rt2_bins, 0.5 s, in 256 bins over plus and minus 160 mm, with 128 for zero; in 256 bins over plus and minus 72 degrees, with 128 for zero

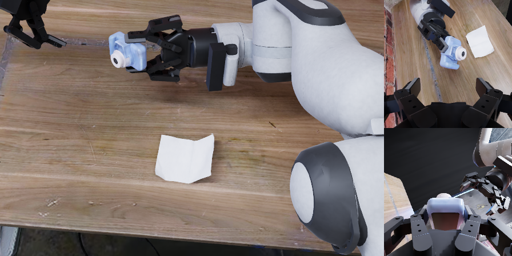R 584 143 255, -23 96 13, 39 -3 92, 54. L 597 246 335, 11 -61 -79, -89 30 -35, 85. Camera 85 -1 1047, 41 3 -91, 7 -100 0

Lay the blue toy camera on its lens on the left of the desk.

0 125 144 90 107 75 152 214 122 144 99 128 137 135 0
